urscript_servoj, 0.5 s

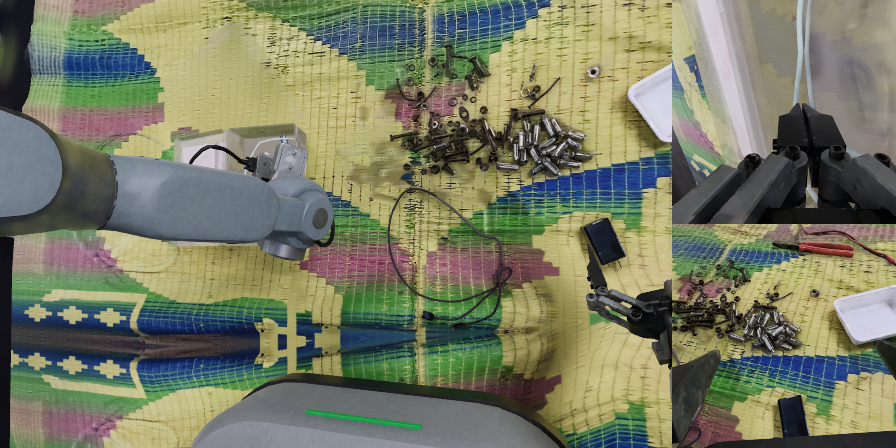R joints -122 50 41 114 32 -1 -6, 286 -324 210, 77 22 -60, 27 -96 -1, 101. L joints 172 92 -50 -73 -163 6 -64, 349 271 55, 12 69 -72, -22 -69 -69, 2. Camera 284 -198 850, 2 34 -94, 0 -94 -34
servoj([-2.1299, 0.8670, 0.7234, 1.9941, 0.5539, -0.0248, -0.1012]) # right
rq_move(0) # right
servoj([2.9939, 1.5981, -0.8787, -1.2799, -2.8507, 0.1094, -1.1186]) # left
rq_move(250) # left

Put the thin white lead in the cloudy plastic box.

servoj([2.9939, 1.5981, -0.8767, -1.2829, -2.8485, 0.1127, -1.1186]) # left
rq_move(210) # left
